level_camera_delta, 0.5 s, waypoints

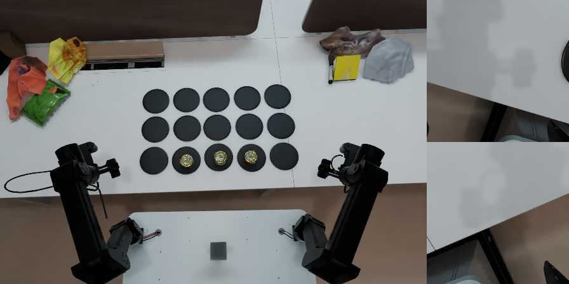R 406 953 175, 9 98 19, 93 -1 -36, 87. L -400 953 179, -7 98 19, 94 0 34, 88. Camera 1098, -1 95 30, 100 1 0

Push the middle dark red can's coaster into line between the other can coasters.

R499501503501498501501 L500500500500500500499
